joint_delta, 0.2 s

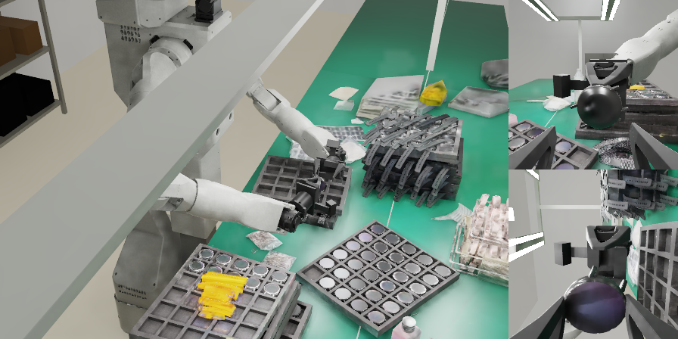R joints -52 -66 84 97 -136 -37 34, 526 -154 242, 21 98 -2, 0 -2 -100, 47. L joints 22 25 -43 -84 45 -13 57, 532 -86 235, 0 -97 25, -100 0 0, 59. Torso joints -273. Base. Camera 849 -1642 1337, -28 78 -56, 94 34 0

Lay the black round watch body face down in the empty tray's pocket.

R500500500500500500502489 L500500500500500500500501 B500500500
